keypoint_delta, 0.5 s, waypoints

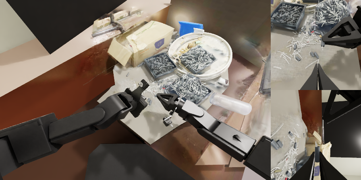R 110 497 257, -81 7 59, -3 -100 8, 8. L 36 474 229, 59 65 48, 63 0 -77, 1. Base. Camera 602, 0 86 50, 100 0 0

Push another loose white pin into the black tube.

R500499500500495500500509500 L514506504 B500500500
